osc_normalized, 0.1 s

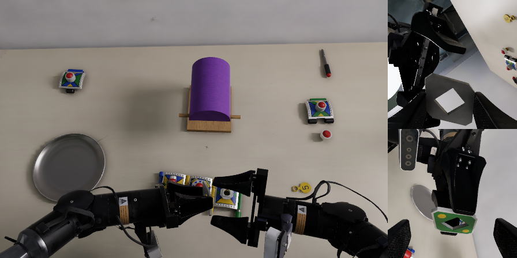R 143 -31 266, 20 97 -12, 63 -3 78, 84. L 151 2 264, 17 -97 -20, 55 26 -79, 45. Camera 10 -1 872, 43 3 -90, 1 -100 -3

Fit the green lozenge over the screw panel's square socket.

[0.005, 0.019, -0.001, 0.000, 0.000, 0.000, -0.70, 0.000, 0.000, 0.000, 0.000, 0.000, 0.000, 1.00]
